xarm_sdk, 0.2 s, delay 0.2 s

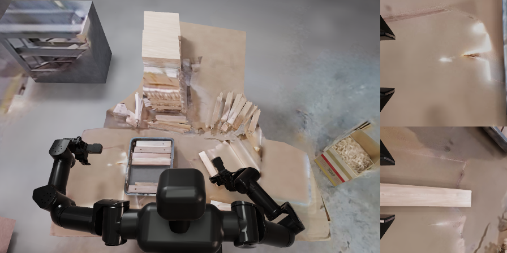R 324 -185 88, 41 25 -88, 52 -85 0, 66. L 393 560 132, -1 -5 -100, -100 1 1, 64. Camera -89 -27 1428, 48 0 -88, 2 -100 1
right.set_servo_cartesian([324.2, -185.1, 88.2, 179.8, -28.5, 31.7])
right.set_gripper_position(520)
left.set_servo_cartesian([393.0, 560.2, 132.0, 179.7, -3.1, -90.7])
left.set_gripper_position(505)

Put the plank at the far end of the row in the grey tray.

right.set_servo_cartesian([317.6, -194.1, 87.9, 179.9, -28.6, 30.0])
left.set_servo_cartesian([393.1, 560.2, 132.2, 179.7, -3.1, -90.7])
left.set_gripper_position(514)
